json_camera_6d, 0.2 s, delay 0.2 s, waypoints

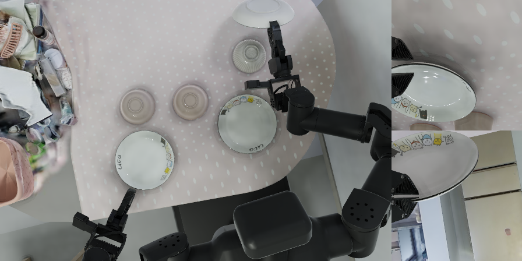R 246 -340 1372, -19 -98 1, 14 -3 -99, 5. L -221 217 1472, 24 -59 77, 28 -72 -63, 20. Camera 1540, 0 -4 -100
{"right": {"position": [0.246, -0.340, 1.372], "rotation": [-0.972, 0.185, -0.142, 0.139, -0.033, -0.990], "gripper": 0.005}, "left": {"position": [-0.221, 0.217, 1.472], "rotation": [-0.931, -0.366, 0.006, 0.280, -0.721, -0.635], "gripper": 0.020}}

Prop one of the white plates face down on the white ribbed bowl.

{"right": {"position": [0.251, -0.337, 1.371], "rotation": [-0.975, 0.190, -0.115, 0.116, -0.004, -0.993], "gripper": 0.000}, "left": {"position": [-0.222, 0.216, 1.472], "rotation": [-0.927, -0.374, 0.001, 0.290, -0.721, -0.629], "gripper": 0.019}}
